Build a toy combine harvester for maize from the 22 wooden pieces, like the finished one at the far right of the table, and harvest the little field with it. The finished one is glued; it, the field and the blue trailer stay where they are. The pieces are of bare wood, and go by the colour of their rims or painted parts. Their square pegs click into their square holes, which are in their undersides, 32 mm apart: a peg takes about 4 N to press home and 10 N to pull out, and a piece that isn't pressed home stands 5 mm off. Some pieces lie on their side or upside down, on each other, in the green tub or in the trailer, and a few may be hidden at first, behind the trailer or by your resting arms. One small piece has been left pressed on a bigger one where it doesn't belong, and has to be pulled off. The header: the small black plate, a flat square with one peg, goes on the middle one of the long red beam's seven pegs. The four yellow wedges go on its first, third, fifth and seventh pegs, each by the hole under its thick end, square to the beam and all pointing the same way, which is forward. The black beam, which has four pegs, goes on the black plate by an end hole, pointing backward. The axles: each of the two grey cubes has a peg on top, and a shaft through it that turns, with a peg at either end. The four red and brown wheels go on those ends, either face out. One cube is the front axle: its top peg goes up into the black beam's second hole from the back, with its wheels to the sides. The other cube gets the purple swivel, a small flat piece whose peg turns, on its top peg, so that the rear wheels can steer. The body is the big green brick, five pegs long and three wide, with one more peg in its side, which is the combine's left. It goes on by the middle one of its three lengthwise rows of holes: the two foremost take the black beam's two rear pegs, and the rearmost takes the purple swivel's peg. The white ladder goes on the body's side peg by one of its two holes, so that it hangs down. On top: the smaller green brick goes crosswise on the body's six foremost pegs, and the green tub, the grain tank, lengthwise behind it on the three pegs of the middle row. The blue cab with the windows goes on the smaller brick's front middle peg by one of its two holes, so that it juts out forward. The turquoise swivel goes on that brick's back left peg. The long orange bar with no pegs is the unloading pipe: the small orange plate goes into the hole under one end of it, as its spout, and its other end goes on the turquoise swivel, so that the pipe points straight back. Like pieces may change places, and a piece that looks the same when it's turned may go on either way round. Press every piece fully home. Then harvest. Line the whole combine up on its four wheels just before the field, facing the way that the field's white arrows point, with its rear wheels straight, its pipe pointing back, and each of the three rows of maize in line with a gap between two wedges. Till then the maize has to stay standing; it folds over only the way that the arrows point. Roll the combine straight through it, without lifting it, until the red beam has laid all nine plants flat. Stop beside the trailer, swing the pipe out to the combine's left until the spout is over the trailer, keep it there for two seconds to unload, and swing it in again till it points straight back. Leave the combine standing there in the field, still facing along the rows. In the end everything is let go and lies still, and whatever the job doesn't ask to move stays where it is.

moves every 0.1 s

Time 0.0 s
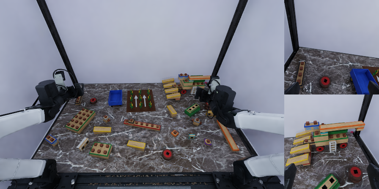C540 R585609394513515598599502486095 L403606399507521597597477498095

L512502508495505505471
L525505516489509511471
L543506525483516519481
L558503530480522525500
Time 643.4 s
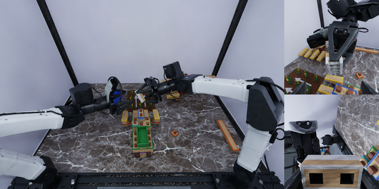C540 R492601368406533491531594514063 L481596363589509545545505411075

R501473502506498509490 L502486499505500495500
R502476502506499507490 L502487498504500496500
R502479502505499506490 L501489499504500497500
R503480502505499505490 L501493499502500498500
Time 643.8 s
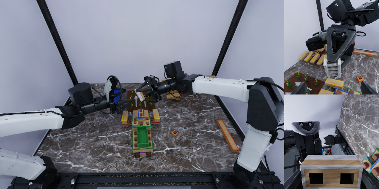C540 R492599368405530490528595515063 L482593363589506545545506411075

R503482501504499504490 L500496500
R502486501504500503490 L500498500
R500490500503500502490
R499494501
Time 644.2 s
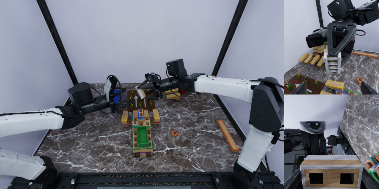C540 R493595368404527491525595518063 L482592363589504545544507411075

R499498501
hold
hold
hold
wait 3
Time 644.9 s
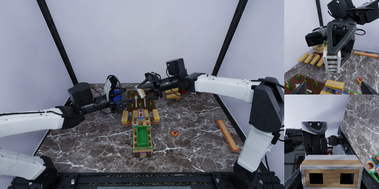C540 R493594368404526491524595519063 L482592363589504545544507411075

hold
R499502500
R499502500
R499502500 L509497507
R500502501 L518493514
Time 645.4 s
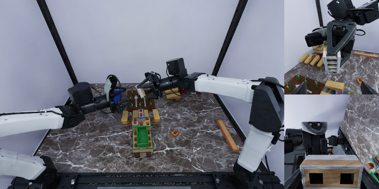C540 R492594369404526491524595519063 L482592363589504545544507411075

R500503501 L528495519
R500503501 L533506521
R500503501 L527518516497500503500
R500503501 L521521512498499502500
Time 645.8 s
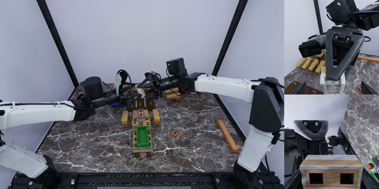C540 R492593369404526491524595519063 L492591368590504543543507410075

R500503501 L511515508
R500503500 L506506505
R500503501 L502501504
R500503501 L501499504
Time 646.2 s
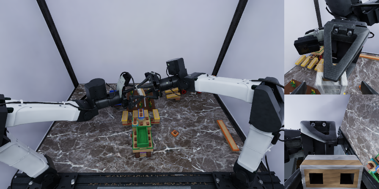C540 R493594369404526491524595519063 L494593369590505544543507410075

R500502501 L501500503
R499502500 L501501503
L501502503
L501503503
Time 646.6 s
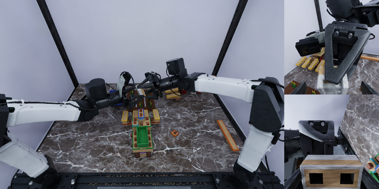C540 R493594369404527491525595519063 L494593369590504544544507410075

L500503502
hold
hold
hold
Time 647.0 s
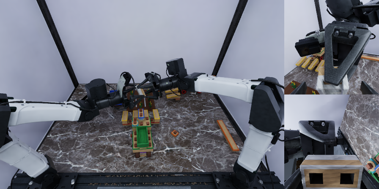C540 R492594369404527491525595519063 L495593369590504544544507410075

hold
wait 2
L500501500499500500460
L500501500499500500460
L500501500499500500460
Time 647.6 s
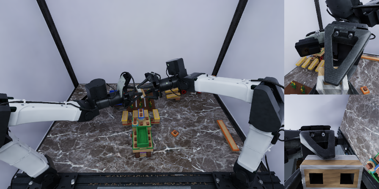C540 R492594369404527491525595519063 L495593370589504544544507411034

L500501500499500500463
L500501499499500500469
L500501499500500500470
L500501500499500500470
L500501500499500500470
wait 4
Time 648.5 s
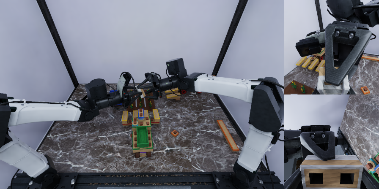C540 R492594369404527491525595519063 L495593370589504545544507411031

R500500500500500500514
R500500500500500500513
R500500500500500500513
hold
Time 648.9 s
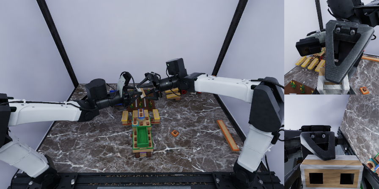C540 R492594369404527491525595519075 L495593370589504545544505411031

hold
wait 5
R516496502 L486504511495495506490
R532492503 L472508523490489511490
R523500496495505490500 L450513532482482517490
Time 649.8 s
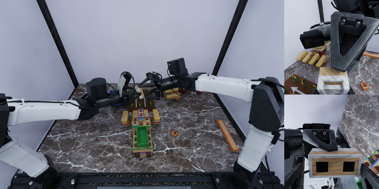C540 R494595370404527492526595519075 L493595371588509546546503411031

R509507486490509481500 L431514536477476521490
R487521469487512470500 L418516525474474522490
R474533460487515463500 L414520513471474523490
R479548459489519458500 L411526496469475523490
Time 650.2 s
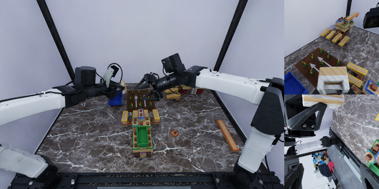C540 R490595363412547498547588511075 L468598384567539563570498428031

R490563463490524453500 L410528485467475522490
R505567466496526450500 L411526471467476521490
R516559466503526450500 L412521461468477520490
R526543467512524453500 L416519449469478518490
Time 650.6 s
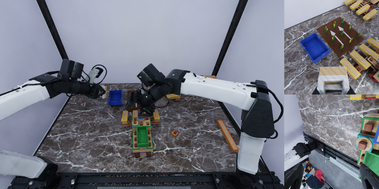C540 R483610348439579509579561501075 L443603380541568561586496448031

R534531469519523455500 L419520441470479517490
R539519474527521458500 L430529439472481515490
R542512477532518461500 L440535441474483513490
R541509481538515465500 L456534451479487510490
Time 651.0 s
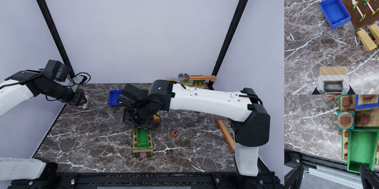C540 R487615335471590534595530502075 L423608366520584550594498466031

R539508484542512469500 L466534459482490508490
R533518489542508475500 L478525471487494506490
R528527493542505481500 L487516481492496503490
R525531507533504486500 L493510488495497502490
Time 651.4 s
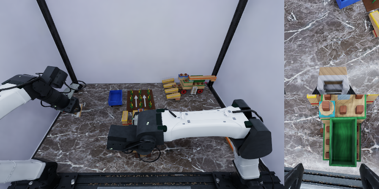C540 R493622326491577563600505507075 L417613360513590542596499471031

R517526518525504492500 L495508490496498501490
R508511520517504498500 L496507491497498501490
R506501518512504500500 L496507491497498501490
R507499513509503499500 L496506492497498501490
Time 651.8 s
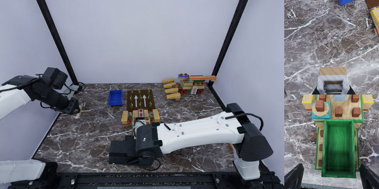C540 R493626328493569572600503508075 L416615359512591540596500472031

R510501510507503498500 L497503495
R511502509506503496500 L499501498
R513503509506503496500
R511501508505503496500
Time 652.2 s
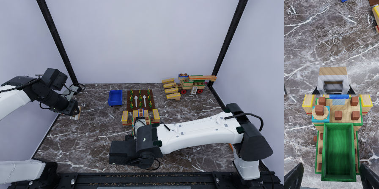C540 R494627329494567574600502507075 L416615358511591539596500473031

R509501505504502497500
R505499502
R504500500
R503500499
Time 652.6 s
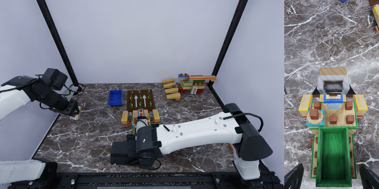C540 R495627330496564576600501505075 L416615358511591539596500473031

R502500499
hold
hold
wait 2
R499503502499500500510
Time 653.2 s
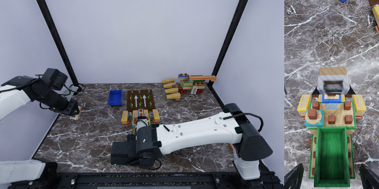C540 R496627330496564576600500505077 L416615358511591539596500473031

R500505506500500500510
R499509510500500500506
R498511514
R495509515
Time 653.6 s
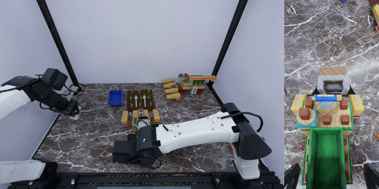C540 R498630333499564576600498503085 L416615358511591539596500473031

R493508513500498502500
R492507512500498503500
R492506511500498503500
R492506512500498503500
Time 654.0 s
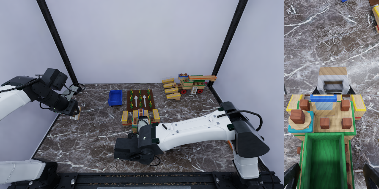C540 R498633336499564577600497503085 L416615358511591539596500473031

R491506512499498503500
R491506512499498503500
R491506511499498503500
R492505507499498502500
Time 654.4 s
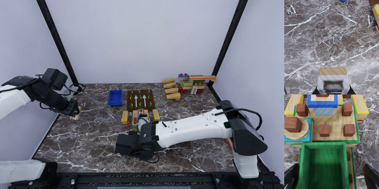C540 R498635340499564577600498503085 L416615358511591539596500473031

R492503503499498502500
R492501501499498502500
R493502500499498502500
R493502500499498502500
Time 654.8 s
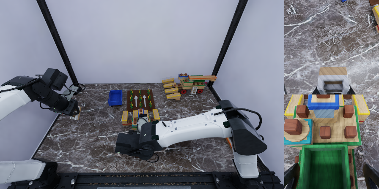C540 R497635341498564577600499503085 L416615358511591539596500473031

R494502500499498502500
R495501500
R497501500
R498501500
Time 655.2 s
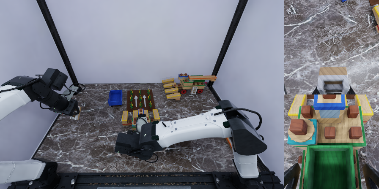C540 R496635341497563577600500505085 L416615358511591539596500473031

hold
hold
hold
hold
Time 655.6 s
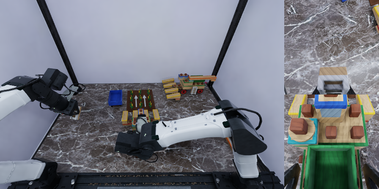C540 R496635341496564577600500505085 L416615358511591539596500473031

hold
hold
hold
R501499500500500500460
R501499500500500500460
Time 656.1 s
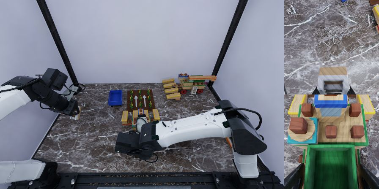C540 R495636341496564576600500505061 L416615358511591539596500473031

R500499500500500500460
R501499500500500500460
R501499500500500500460
R501499500500500500460
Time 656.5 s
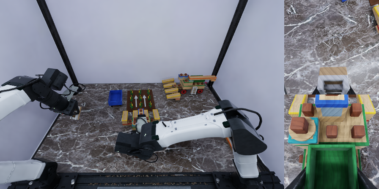C540 R495636341496564576600500505052 L416615358511591539596500473031

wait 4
L514505511503506496490
L528509521505511492490
L550517529508521486490
L568526530510530481490
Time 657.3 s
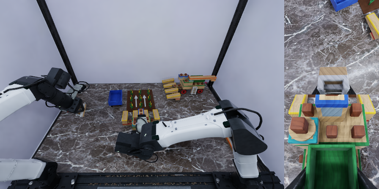C540 R495636341496564576600500505052 L422618364520589542593495465031

L580529520513537477490
L584525514517540475490
L582516502521542473490
L579509495523543472490
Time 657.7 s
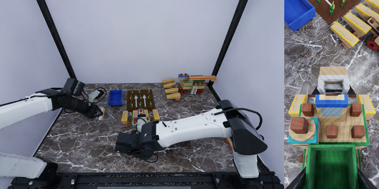C540 R495636341496564576600500505052 L443629367551578537574484434031

L573506483524543472490
L568503475525544471490
L560512464525543472490
L553520458526542472490
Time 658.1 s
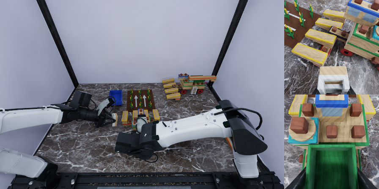C540 R495636341496564576600500505052 L459635361575560527545484412031

L538530454523537475490
L526531454522531477490
L522514466519523481490
L524498476518517484490
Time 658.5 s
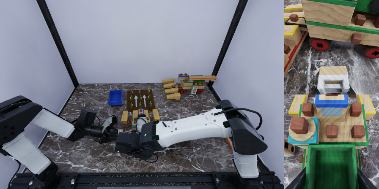C540 R495636341496564576600500505052 L467652348589544509515490402031

L524483485515512486490
L519483486511508490490
L512490485505505493490
L508496484501504496490
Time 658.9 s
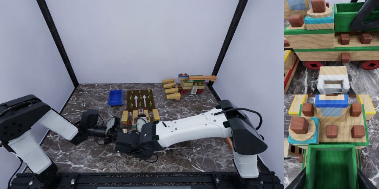C540 R495636341496564576600500505052 L474647346594535507507502400031

L503500486499502498490
L500502489
L498503491
L497504491
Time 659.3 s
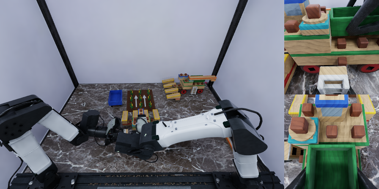C540 R495636341496564576600500505052 L475647346594534507506502400031

L497504491
L497504491
L498503492
L500501494
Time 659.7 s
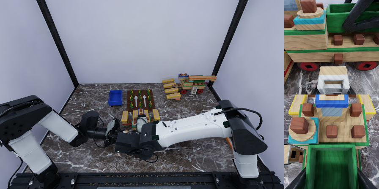C540 R495636341496564576600500505052 L474648344594534506506501400031

L500499497
hold
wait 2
L502499499
L505499498
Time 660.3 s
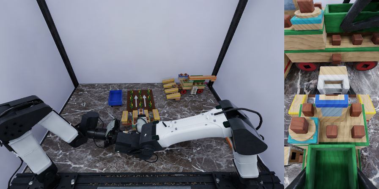C540 R495636341496564576600500505052 L474648343594534505506500400031

L507499497
L508499497499501500490
L506500500
L503501502
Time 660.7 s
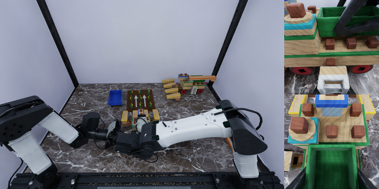C540 R495636341496564576600500505052 L476647341594533503503500400031

L503501504
L502501504
L502501504
L502501504
L502501504
